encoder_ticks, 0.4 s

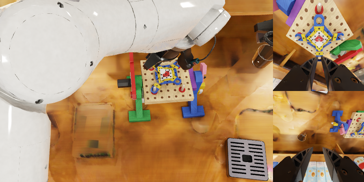R joints 70 -67 -92 -102 -24 -42 0, 464 -300 277, 29 3 -96, -5 100 2, 30. L joints -31 -99 42 -73 -37 21 -68, 465 -21 180, 20 24 -95, -74 68 2, 19. Camera 94 39 784, 42 -1 -91, -4 -100 0
2845,1289,997,889,1770,1573,2052,30,1698,926,2524,1215,1622,2288,1276,19

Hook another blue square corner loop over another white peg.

2845,1289,997,889,1770,1573,2052,31,1712,946,2519,1226,1612,2266,1276,0
